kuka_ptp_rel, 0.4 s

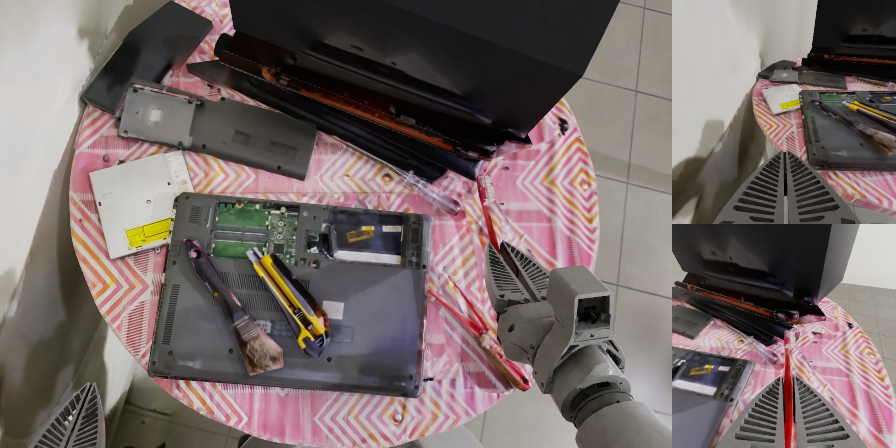R joints -53 -8 -13 -87 33 -65 -25, 512 -169 76, 75 2 -66, 3 -100 0, 11. L joints 82 22 -13 -117 -11 67 -21, 385 340 86, 80 -12 -59, -15 -99 -1, 0. Base. Camera 382 107 770, 26 -10 -96, -10 -99 7

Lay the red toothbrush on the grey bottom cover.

R: PTP_REL {A1 -1.30, A2 -0.56, A3 -4.95, A4 -5.43, A5 1.46, A6 -3.08, A7 3.69}
R: GRIP(0.0)
L: GRIP(0.5)
